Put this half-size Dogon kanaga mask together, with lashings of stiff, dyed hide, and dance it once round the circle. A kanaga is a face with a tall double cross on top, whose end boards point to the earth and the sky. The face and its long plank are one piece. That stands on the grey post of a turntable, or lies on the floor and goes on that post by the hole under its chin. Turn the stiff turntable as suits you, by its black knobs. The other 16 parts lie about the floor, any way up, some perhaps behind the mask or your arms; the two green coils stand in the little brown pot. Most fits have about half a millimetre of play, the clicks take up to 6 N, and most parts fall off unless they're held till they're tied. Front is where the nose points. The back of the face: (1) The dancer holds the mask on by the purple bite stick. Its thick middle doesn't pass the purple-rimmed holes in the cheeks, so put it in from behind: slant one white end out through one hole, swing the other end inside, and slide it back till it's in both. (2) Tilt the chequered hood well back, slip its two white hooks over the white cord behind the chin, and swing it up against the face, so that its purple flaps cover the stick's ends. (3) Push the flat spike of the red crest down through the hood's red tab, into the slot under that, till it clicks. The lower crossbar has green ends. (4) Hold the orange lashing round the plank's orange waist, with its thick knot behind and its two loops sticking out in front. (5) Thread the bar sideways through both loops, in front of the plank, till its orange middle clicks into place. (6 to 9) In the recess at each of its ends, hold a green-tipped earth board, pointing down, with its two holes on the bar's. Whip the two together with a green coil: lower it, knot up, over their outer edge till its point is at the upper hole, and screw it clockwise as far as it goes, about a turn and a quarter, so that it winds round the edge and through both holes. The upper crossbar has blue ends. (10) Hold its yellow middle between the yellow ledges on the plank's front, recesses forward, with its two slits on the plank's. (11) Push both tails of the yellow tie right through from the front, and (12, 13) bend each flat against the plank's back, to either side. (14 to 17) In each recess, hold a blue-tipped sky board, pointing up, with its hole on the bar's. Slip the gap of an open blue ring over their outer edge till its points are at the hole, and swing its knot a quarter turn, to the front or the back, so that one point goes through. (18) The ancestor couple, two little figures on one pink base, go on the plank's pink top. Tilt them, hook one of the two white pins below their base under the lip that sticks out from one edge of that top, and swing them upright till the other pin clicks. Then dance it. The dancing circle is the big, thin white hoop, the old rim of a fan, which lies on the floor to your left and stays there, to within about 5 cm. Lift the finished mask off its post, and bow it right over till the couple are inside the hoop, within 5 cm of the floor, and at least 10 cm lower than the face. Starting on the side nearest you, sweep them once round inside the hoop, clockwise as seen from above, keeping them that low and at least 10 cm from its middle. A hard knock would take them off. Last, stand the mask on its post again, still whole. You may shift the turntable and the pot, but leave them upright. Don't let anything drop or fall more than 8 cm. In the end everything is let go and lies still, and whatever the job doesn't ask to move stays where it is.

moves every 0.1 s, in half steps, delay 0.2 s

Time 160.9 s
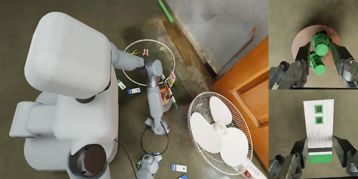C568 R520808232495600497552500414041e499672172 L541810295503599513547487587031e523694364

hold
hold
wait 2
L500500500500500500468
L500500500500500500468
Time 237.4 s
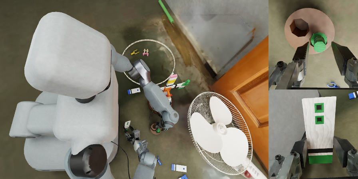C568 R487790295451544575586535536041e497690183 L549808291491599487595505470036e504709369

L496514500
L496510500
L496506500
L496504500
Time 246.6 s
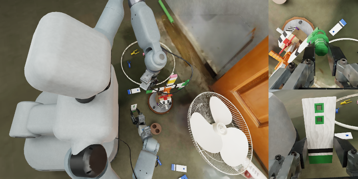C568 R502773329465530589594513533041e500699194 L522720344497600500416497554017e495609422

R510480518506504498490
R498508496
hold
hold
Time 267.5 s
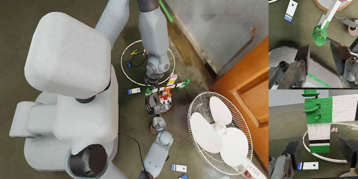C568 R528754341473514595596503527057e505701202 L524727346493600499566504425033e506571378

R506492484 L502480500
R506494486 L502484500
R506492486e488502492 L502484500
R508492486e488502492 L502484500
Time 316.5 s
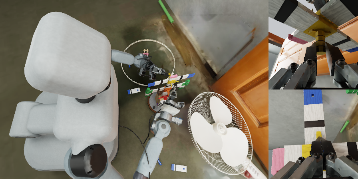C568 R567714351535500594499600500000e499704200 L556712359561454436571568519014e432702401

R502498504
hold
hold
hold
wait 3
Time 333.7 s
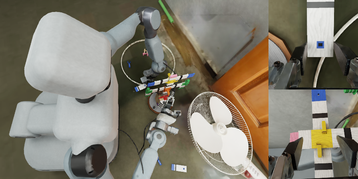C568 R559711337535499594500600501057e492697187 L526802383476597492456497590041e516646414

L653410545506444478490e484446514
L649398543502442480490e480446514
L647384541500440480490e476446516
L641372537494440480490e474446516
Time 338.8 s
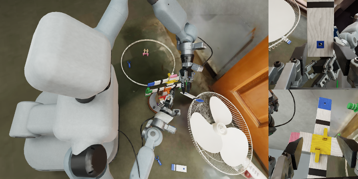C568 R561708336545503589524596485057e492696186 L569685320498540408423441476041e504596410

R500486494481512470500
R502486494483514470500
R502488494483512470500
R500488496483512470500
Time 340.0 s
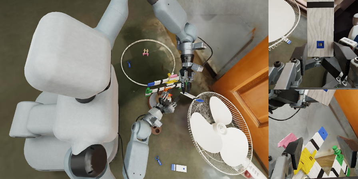C568 R564700331570495571564548440057e494698189 L569685320498540408423441476041e504596410

R504502492481512472500
R504502490481514472500
R504504490481514472500
R502504492481512472500
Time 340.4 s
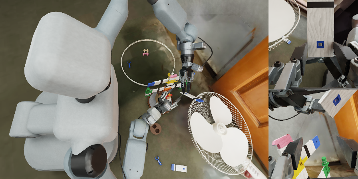C568 R565697329575487565566524429057e494700191 L569685320498540408423441476041e504596410

R504504492481514472500
R506504490481514472500
R504504490481514472500
R506504490479514472500
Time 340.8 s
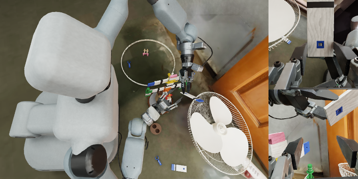C568 R565695327577477559561500420057e493702194 L569685320498540408423441476041e504596410

R504506492479514472500
R504506494488508484500
R504510498
R502506500
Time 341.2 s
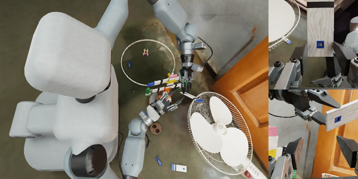C568 R566694325578469555550478417057e493704195 L569685320498540408423441476041e504596410

R500506500
R500504500
R500504500
R502504500
R502504500
R500504500
R500504500
R500504500
R500504500
R502504500
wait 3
R502500494492506486500
R504496490486512474500
R506500490481514470500
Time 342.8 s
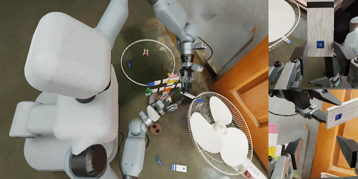C568 R566695325577468555549475416057e493704196 L569685320498540408423441476041e504596410

R504498492481514470500
R506498490481514470500
R506498490481512470500
R506498488481514470500
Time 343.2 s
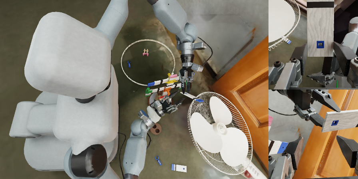C568 R566693322575458552533455417057e494704197 L569685320498540408423441476041e504596410

R506498488481514470500
R504498490483514470500
R506498490483514470500
R506500492481514470500
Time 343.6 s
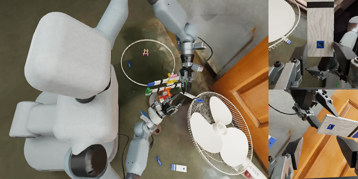C568 R567692320569449551513439422057e496704197 L569685320498540408423441476041e504596410

R506498490481514470500
R504498490481514470500
R504498490481514470500
R506498488481514470500
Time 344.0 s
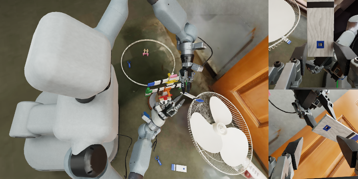C568 R567691318562441552490429431057e498703198 L569685320498540408423441476041e504596410

R506498488481514468500
R506498488481514468500
R506498488481514470500
R506498488481514470500
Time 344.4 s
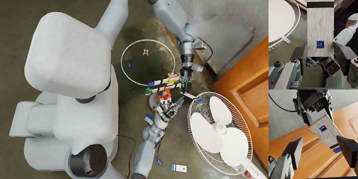C568 R567690316553435554467425443057e501701198 L569685320498540408423441476041e504596410

R504498488481512470500e498498494
R504500490481512468500e494500494
R510500486483516470500
R510498486481516470500
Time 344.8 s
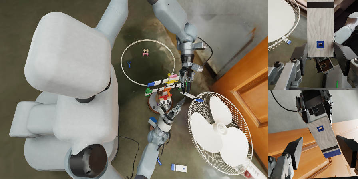C568 R567690315543432559445428457057e502699197 L569685320498540408423441476041e504596410

R508494486481514468500
R510492480488510480500e488500488
R510492478496504492500e476506488
R508494478500502496500
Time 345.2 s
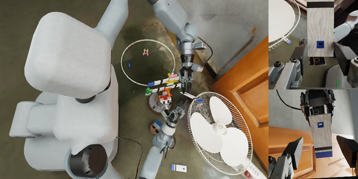C568 R568689312534431564427437472057e503698195 L569685320498540408423441476041e504596410

R506492484498502496500
R506496484498502496500
R504492486e484506494
R504492488498502496500e482508496
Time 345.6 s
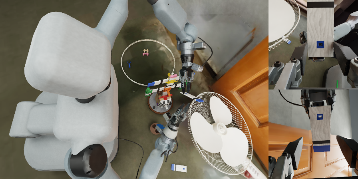C568 R569689309534432565425439475057e500698193 L569685320498540408423441476041e504596410

R506496486
R504494490
R500496498
hold
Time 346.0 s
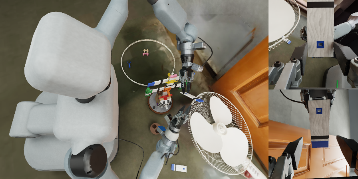C568 R570688306533432565423441477057e498698192 L569685320498540408423441476041e504596410

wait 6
R506484516500498498500
R513468532
R515460536498498498500
R511464532
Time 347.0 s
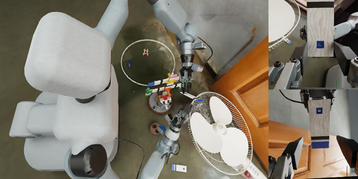C568 R571686308532432566423441476057e499698192 L569685320498540408423441476041e504596410

R508474524e504506512
R504482518e498512512
R506486512
R506486514
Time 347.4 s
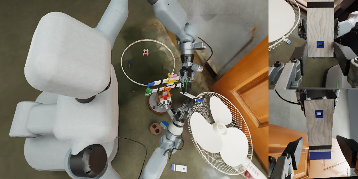C568 R573680314531432567423441476057e502698194 L569685320498540408423441476041e504596410

R502490510
R502492504
R502498500
hold
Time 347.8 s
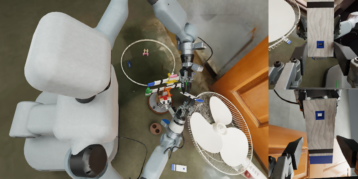C568 R574678316532432566423441476057e502699195 L569685320498540408423441476041e504596410

R500498500500498498460
R500498500500498498460
R502500500500500500460
R502500500500500500460
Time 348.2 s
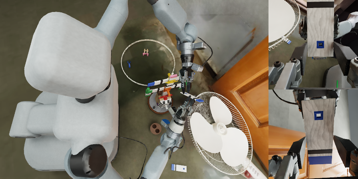C568 R574678316531432567423441475044e502699195 L569685320497540408423441476041e504596410

R502500500500500500460
R502500500500500500460
hold
hold
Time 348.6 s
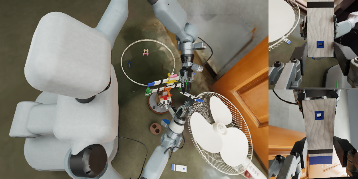C568 R574678316531432567423441475041e502699195 L569685320498540408423441476041e504596410

hold
hold
L500500500500500500518
L500500500500500500518
L500500500500502500516
L500500500500502500505
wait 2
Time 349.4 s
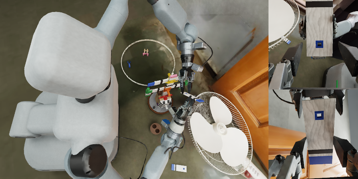C568 R574678316531432567423441475041e502699195 L568685320497540408423441477058e504596410

hold
L500494518
L501486534
L505482544
L507482540
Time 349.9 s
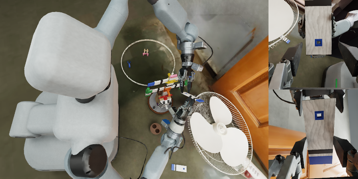C568 R574678316531432567423441475041e502699196 L568684322496540408423440477058e504596410

L507484534
L505486528
L502490522
L502492518
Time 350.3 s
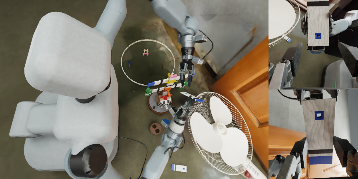C568 R574678316531432567423441475041e502699196 L568681329496540408423440477058e501596412

L502492516
L502492516e484508514
L502492516e484510516
L504490514
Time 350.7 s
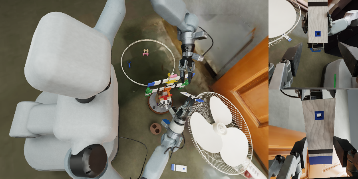C568 R574678316531432567423441475041e502699196 L568680333496540409423440477058e499596413

L502494508
L502496504
L502496502
L502498502
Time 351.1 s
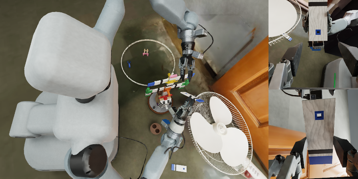C568 R574678316531432567423441475041e502699196 L569679335496540408423440477058e497597415

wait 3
L493504530500498500471
L485508558500498500471
L485510572500498500481
L493504546
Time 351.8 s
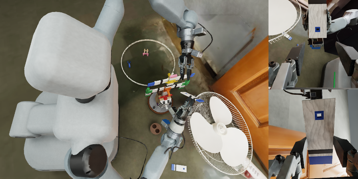C568 R574678316531432567423441475041e502699196 L567679339496540408423440477042e496598416

L491516542504500498500
L479528548506502498500e476522522
L475534558506502498500e472526527
L487518538
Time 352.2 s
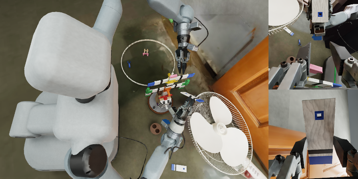C568 R574678316531432567423441475041e502699196 L564682349496542409423441476030e492600419

L487524534506502496500
L477538544512504496500
L473542553512504496500
L483524534508502496500
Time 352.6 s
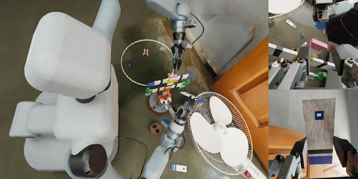C568 R574678316531432567423441475041e502699196 L560689358495546412421444475030e488603423

L483528532508502498500
L477538540510506496500
L471548547510504496500e478522516
L481532530508502498500e478522516
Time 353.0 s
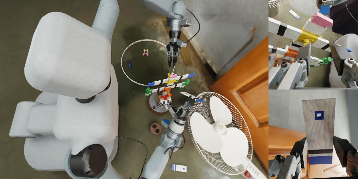C568 R574678316531432567423441475041e502699196 L555696367494553415419448474030e486604424

L483530528506502498500
L479536534508504494500
L473548545510504496500
L483532528506502498500
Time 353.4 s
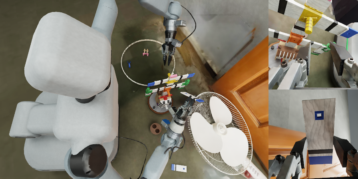C568 R574678316531432567423441475041e502699196 L550704374492558419417452473030e482608427

L483532528508502498500e482518512
L473546537510504498500e476524514
L473548537508502496500
L484532526506502496500
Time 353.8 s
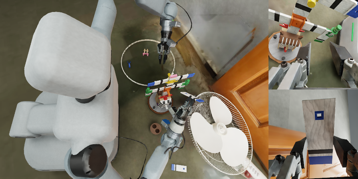C568 R574678316531432567423441475041e502699196 L545712382491564424415455472030e479610429

L480534526506502498500
L477544534508504496500
L467554541510504498500e476528512
L476538526506502498500e476526512
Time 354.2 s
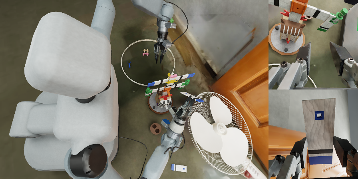C568 R574678316531432567423441475041e502699196 L540720388491568427413459472030e476614430

L484534522504500496500
L477544532508502496500
L469554539510502498500
L480534524506502498500
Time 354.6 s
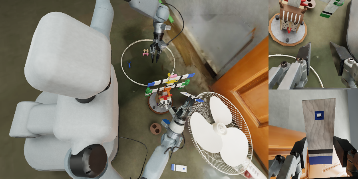C568 R574678316531432567423441475041e502699196 L535729395491572431411463472030e473618432

L480534522506502498500e478528508
L473548533508504498500e472536511
L471554533508502496500
L484534524506502496500
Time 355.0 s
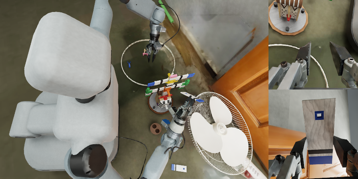C568 R574678316531432567423441475041e502699196 L529739401491576436410466472030e470622433

L478534522506502498500
L475546532510504498500
L465556535508504498500e476534506
L476538522e472536507
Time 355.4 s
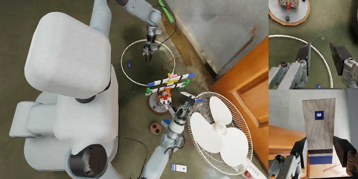C568 R574678316531432567423441475041e502699196 L525747407492580441409470472030e467626434

L482536520506500498500
L479546530510504496500
L467556531510504496500
L472538523506502500500e490514502
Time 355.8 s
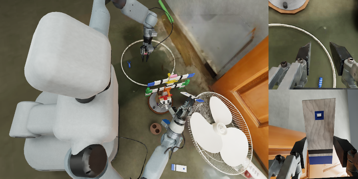C568 R574678316531432567423441475041e502699196 L520756413492584446407474473030e463631435

L474536520506502498500
L475548528508504496500
L465556531508504498500e530496497
L472538525508504500500
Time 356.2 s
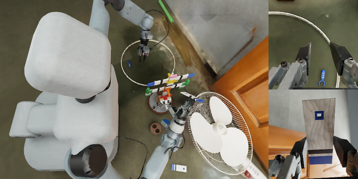C568 R574678316531432567423441475041e502699196 L515766419493587451406478474030e462634435

L472538523508502500500
L472548527510504496500
L461558533512506498500
L470538521508504500500
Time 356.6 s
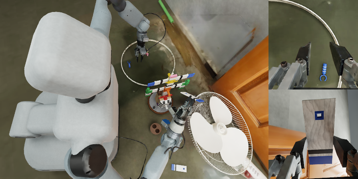C568 R574678316531432567423441475041e502699196 L510775424494590457405481475030e467633435

L470538521508504500500
L472550527510504496500
L459558531512506498500
L468538521508504498500
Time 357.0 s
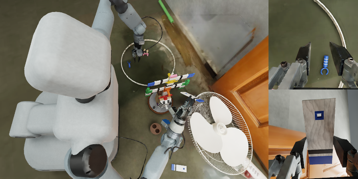C568 R574678316531432567423441475041e502699196 L504784429495593463404486477030e472635435

L470538519510504498500
L470548525514506496500
L462550523514508498500
L468538517510506498500
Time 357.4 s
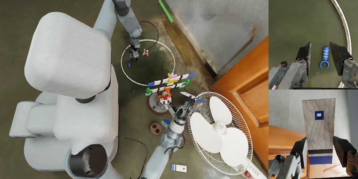C568 R574678316531432567423441475041e502699196 L499794435497596472403491479030e476638434

L474532512510504498500
L478528510512504496500
L482522502510506498500
L484518498506504498500
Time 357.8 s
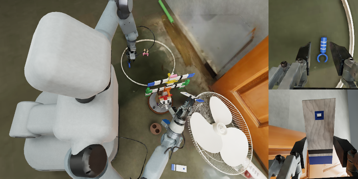C568 R574678316531432567423441475041e502699196 L493802439499598481402495482030e480641433

L488516498504502498500
L484514500504502500500
L490512498504504500500
L492512498504504498500
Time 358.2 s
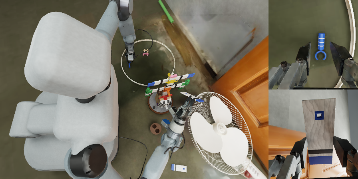C568 R574678316531432567423441475041e502699196 L490805441500599486401498484030e481643433

L490512498504502498500
L490508498
L496504496
L502502496
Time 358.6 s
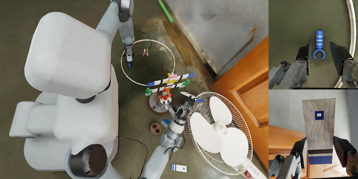C568 R574678316531432567423441475041e502699196 L489807441501599489401499486030e482644432

L500502496
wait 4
L502506498
L502512498
L500514498
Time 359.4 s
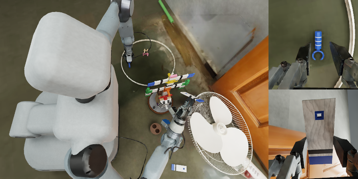C568 R574678316531432567423441475041e502699196 L488808441501599489401499486030e482645432

L498514500
L500514500
L502514502
L500514500
